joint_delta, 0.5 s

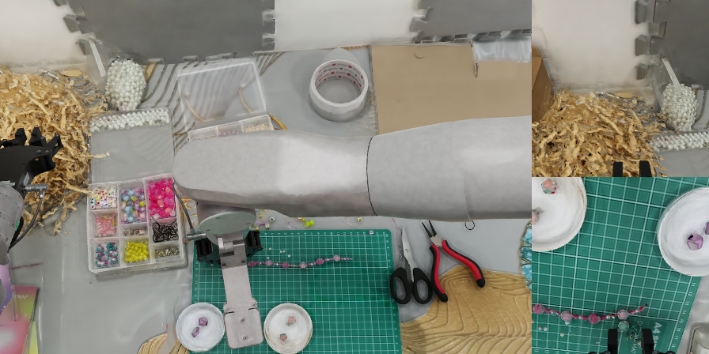R joints 86 -7 -112 -71 -4 -17 64, 353 102 40, -1 2 -100, -8 100 3, 20. L joints 9 53 -3 -115 -65 37 23, 506 353 162, 87 -1 -50, -1 -100 -1, 13. Camera 114 73 859, 40 -4 -92, -10 -100 0

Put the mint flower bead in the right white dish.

R494476477543467417480501 L500500500500500500500501
